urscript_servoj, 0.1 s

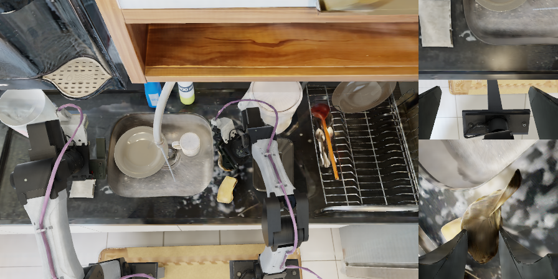R joints 6 108 83 -55 -33 -34, 350 -113 271, 8 56 -82, 71 -61 -35, 29. L joints 11 85 110 -87 6 9, 276 268 488, 47 -2 -88, -1 -100 2, 87. Camera 35 -47 1291, 36 -1 -93, -2 -100 0
servoj([0.1126, 1.8928, 1.4498, -0.9555, -0.5792, -0.6016]) # right
rq_move(171) # right
servoj([0.1870, 1.4874, 1.9237, -1.5195, 0.1099, 0.1647]) # left
rq_move(0) # left

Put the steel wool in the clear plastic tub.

servoj([-0.0105, 1.7547, 1.4978, -1.0105, -0.5971, -0.5952]) # right
rq_move(255) # right
